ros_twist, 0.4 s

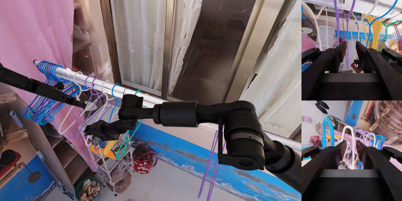R 530 287 1399, 49 50 -71, 16 75 64, 28. L 610 313 1522, 30 -53 -80, -63 -73 25, 27. Camera -6 88 2086, 72 -11 -68, -15 -99 0

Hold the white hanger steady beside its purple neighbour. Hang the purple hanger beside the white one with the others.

right_twist: {linear: {x: 0.000, y: 0.000, z: 0.000}, angular: {x: 0.00, y: 0.00, z: 0.00}}
right_gripper: {position: 0.028}
left_twist: {linear: {x: 0.026, y: -0.022, z: -0.054}, angular: {x: 0.18, y: -0.02, z: 0.07}}
left_gripper: {position: 0.028}
